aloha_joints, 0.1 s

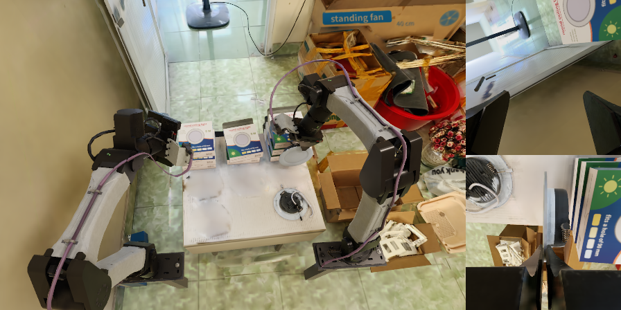R joints 15 106 96 -80 -20 -78, 318 -200 153, -10 33 -94, 99 6 -8, 3. L joints -9 66 57 -30 17 102, 354 235 246, 69 -41 -60, -52 29 -80, 87. Camera -131 41 896, 51 -1 -86, -6 -100 -2
[-0.166, 1.153, 1.000, -0.522, 0.289, 1.783, 1.00, 0.264, 1.852, 1.670, -1.399, -0.345, -1.357, 0.03]

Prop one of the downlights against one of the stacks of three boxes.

[-0.165, 1.153, 1.008, -0.522, 0.290, 1.782, 1.00, 0.256, 1.930, 1.696, -1.402, -0.358, -1.358, 0.01]
